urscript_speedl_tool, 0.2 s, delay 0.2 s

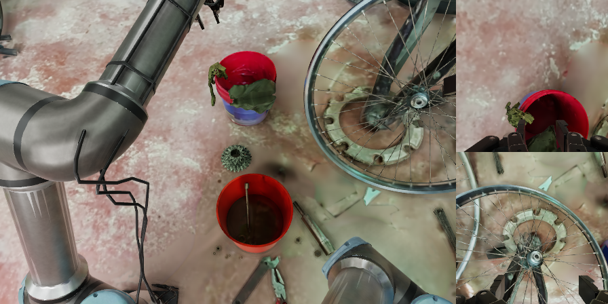R 399 450 360, 3 88 48, -100 1 5, 88. L -96 543 727, 20 98 8, 96 -21 18, 41. Camera 882, -7 87 49, 100 8 0

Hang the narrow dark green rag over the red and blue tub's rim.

speedl(in_tool([0.000, 0.000, 0.000, 0.00, 0.00, 0.00]), a=5) # right
rq_move(0) # right
speedl(in_tool([-0.008, -0.060, 0.004, 0.06, 0.00, -0.14]), a=5) # left
rq_move(134) # left
